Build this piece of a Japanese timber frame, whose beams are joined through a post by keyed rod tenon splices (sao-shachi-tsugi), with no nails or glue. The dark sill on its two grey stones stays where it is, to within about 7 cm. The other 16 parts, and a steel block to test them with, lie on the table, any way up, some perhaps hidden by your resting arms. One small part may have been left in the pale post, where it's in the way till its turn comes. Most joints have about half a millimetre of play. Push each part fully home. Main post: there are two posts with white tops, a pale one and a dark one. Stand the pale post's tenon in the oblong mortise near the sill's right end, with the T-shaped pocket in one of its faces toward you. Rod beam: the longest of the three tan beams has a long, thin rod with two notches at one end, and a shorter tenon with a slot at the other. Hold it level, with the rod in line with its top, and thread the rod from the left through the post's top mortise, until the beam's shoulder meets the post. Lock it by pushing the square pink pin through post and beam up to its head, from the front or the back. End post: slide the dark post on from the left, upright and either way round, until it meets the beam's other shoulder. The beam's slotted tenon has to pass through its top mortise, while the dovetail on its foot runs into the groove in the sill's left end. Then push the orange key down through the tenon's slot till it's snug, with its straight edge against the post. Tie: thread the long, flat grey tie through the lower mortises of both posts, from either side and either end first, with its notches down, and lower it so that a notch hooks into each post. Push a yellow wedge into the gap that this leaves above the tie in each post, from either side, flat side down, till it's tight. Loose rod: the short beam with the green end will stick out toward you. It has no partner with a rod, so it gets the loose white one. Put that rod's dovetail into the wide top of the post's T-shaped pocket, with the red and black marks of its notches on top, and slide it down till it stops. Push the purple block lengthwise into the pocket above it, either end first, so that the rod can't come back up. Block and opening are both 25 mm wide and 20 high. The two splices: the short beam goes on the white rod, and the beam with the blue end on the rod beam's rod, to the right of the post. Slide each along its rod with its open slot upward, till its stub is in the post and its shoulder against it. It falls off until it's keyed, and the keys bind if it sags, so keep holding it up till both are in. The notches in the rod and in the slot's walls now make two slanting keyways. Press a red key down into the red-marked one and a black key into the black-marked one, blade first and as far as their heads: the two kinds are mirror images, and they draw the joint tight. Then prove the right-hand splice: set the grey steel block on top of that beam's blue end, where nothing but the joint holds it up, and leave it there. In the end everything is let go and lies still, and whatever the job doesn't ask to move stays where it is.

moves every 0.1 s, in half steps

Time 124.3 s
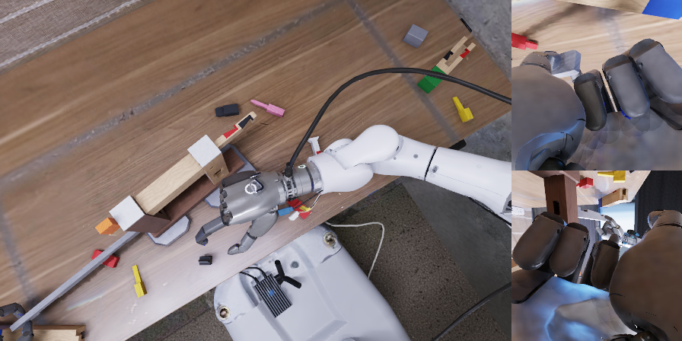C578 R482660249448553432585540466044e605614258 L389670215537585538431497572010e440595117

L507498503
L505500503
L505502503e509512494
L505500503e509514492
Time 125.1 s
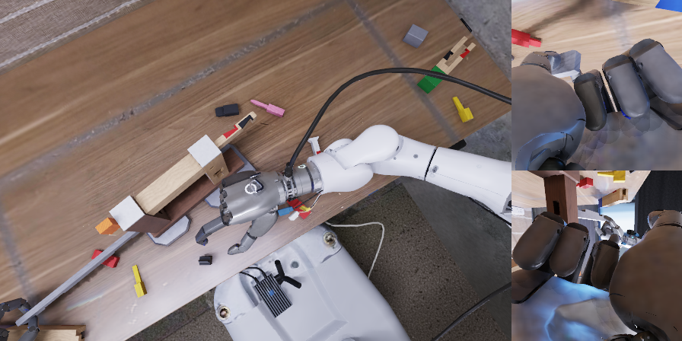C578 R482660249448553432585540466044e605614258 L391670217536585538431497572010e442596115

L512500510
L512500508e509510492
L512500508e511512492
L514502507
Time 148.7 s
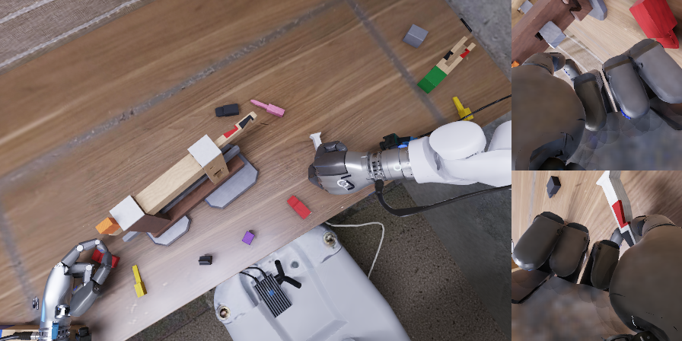C578 R538681294486586548598504521010e639617233 L425668246577524560436518575000e458625139

R501496504
R501496504
R501496504
R500496502
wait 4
R464486477498490500492 L534478489501498494500
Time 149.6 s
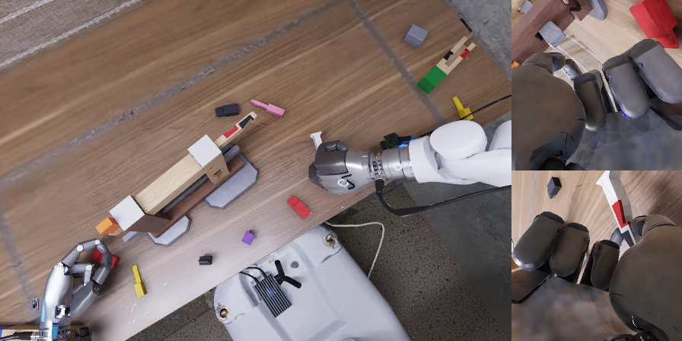C578 R537680294486586548597503522010e638617234 L425667247576523561436518574000e459625136

R429472456498480502492 L568458475502494489500
R404460440499472504492 L603452464503496487500
R403462437498470502492 L611458464503496483500
R401460435497470505492e448494556 L607452475504494481500
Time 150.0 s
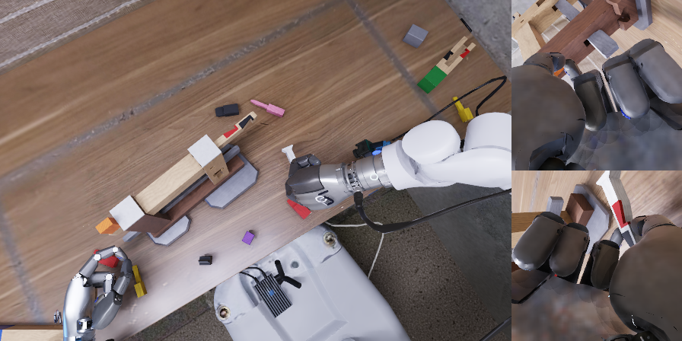C578 R520673283476587544592505539010e630618241 L441656243574513565433522571000e466624114

R401460435497470505492e446488556 L607450484504492481500
R408466442500472502492 L606450500506490480500
R408466440498472502492 L605452513506490478500
R419472454498476502492 L599454534507490476500
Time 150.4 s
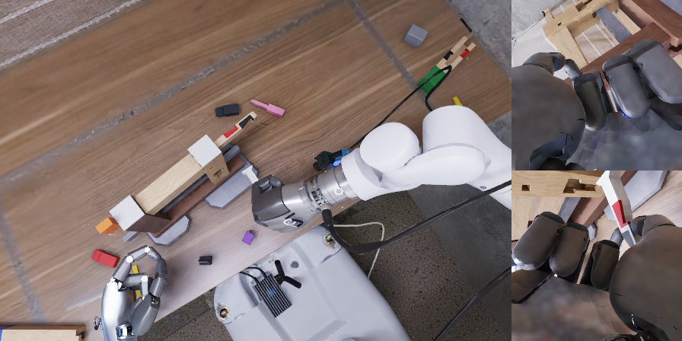C578 R502666272466586538583508555010e618617250 L460646245570501572431528567000e474623103

R432480476498482500492e447474550 L596458549507490474500
R457490489500490498492e470468543 L575466558508490478500
R475496497502494500492 L557474559507492482500
R489502496 L535482550505494487500
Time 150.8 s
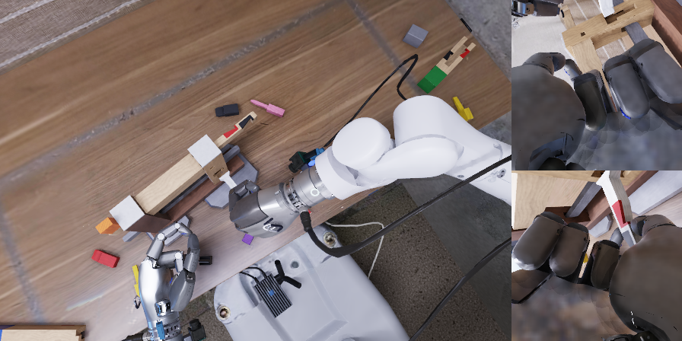C578 R494663270464586536579508561010e612613257 L472641255564489576431535563000e482629106

R491502496 L526486537504496491500e529524529
R493502497e499486513 L514492519
R497502496e501486512 L506496507
R502506500
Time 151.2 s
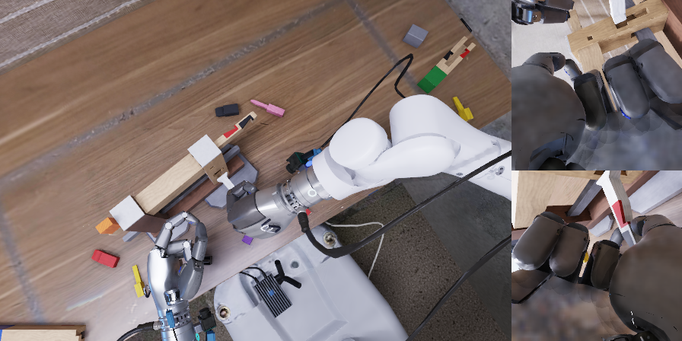C578 R493663270463586535579508561010e611612258 L475639259563486577431536563000e485631109

R500504498
hold
hold
R496502503498498498492
R495502507
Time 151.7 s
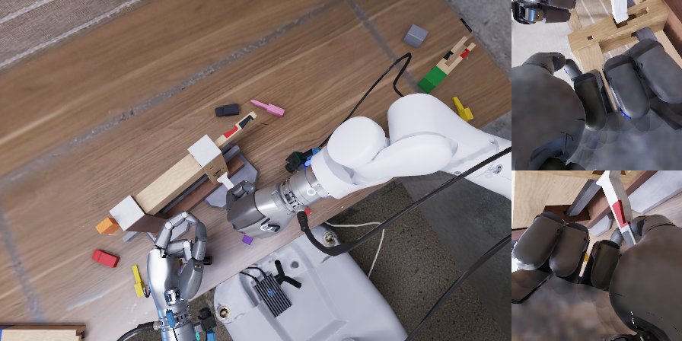C578 R493663270464587535578508562010e611611258 L475639259563486577431536563000e485631109

R494500509
R493502508500498500492e499482515
R495502503e501482514
hold
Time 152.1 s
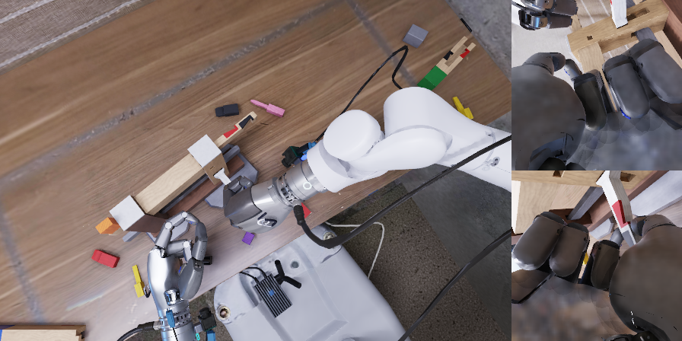C578 R492663272463586534578508562010e610609261 L475639259563486577431536563000e485631109

hold
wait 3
R498498502
R497498505
R495498505
